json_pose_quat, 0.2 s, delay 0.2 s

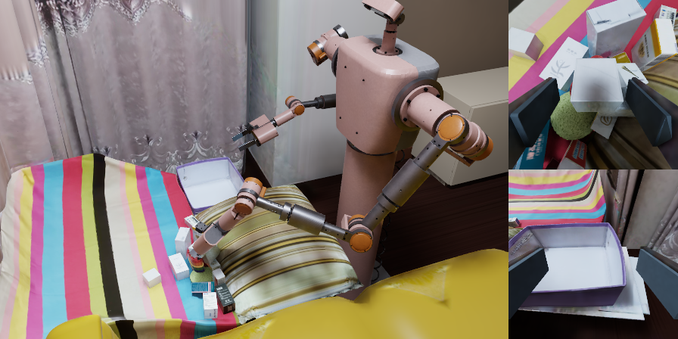R 365 -414 113, 93 0 -38, 0 -100 -1, 78. L 664 124 102, 35 -47 -81, -79 -61 2, 60. Camera 863 1184 1122, -28 -78 -56, -94 33 0
{"right": {"position": [0.365, -0.414, 0.113], "rotation": [0.004, -0.830, 0.005, -0.557], "gripper": 0.078}, "left": {"position": [0.664, 0.124, 0.102], "rotation": [0.142, 0.856, -0.417, 0.272], "gripper": 0.060}}

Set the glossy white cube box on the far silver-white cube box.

{"right": {"position": [0.363, -0.416, 0.111], "rotation": [0.003, -0.831, 0.004, -0.557]}, "left": {"position": [0.666, 0.115, 0.089], "rotation": [0.142, 0.855, -0.419, 0.271], "gripper": 0.058}}
